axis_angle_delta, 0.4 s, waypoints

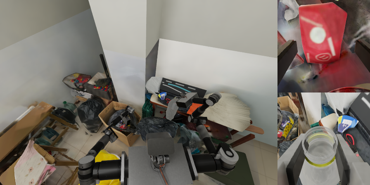R 475 -242 680, 62 42 -66, 56 -83 0, 24. L 526 277 99, -30 26 -92, -83 -54 11, 57. Camera -88 80 1476, 63 -1 -77, -6 -100 -3

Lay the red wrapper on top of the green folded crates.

right position: 0.0 0.0 0.0; gripper: 1.8
left position: 0.7 -0.7 -0.2; rotation: 0.86 0.49 0.11 5.4; gripper: 7.0
